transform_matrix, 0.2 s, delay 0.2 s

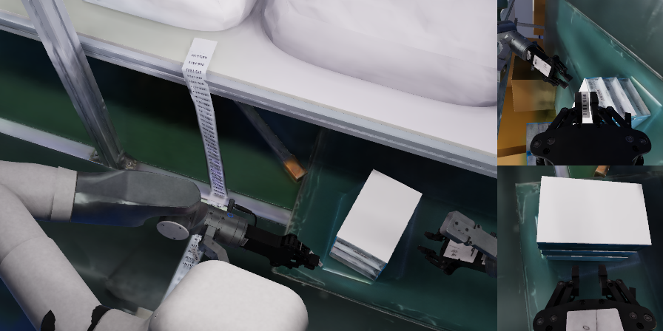R 411 -241 153, 19 71 -67, 98 -12 15, 23. L 282 -44 190, 9 -95 -28, -24 25 -94, 10. Camera -62 -63 1279, 40 16 -90, 38 -93 0
right matrix: -0.026 0.981 0.191 0.411 0.689 -0.121 0.715 -0.241 0.724 0.150 -0.673 0.153; gripper: 0.023
left matrix: -0.967 -0.238 0.092 0.282 -0.153 0.254 -0.955 -0.044 0.204 -0.937 -0.282 0.190; gripper: 0.010

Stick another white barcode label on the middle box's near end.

right matrix: -0.026 0.981 0.192 0.411 0.688 -0.122 0.715 -0.241 0.725 0.151 -0.672 0.154; gripper: 0.024
left matrix: -0.920 -0.191 0.341 0.332 -0.366 0.111 -0.924 -0.084 0.138 -0.975 -0.172 0.099; gripper: 0.000
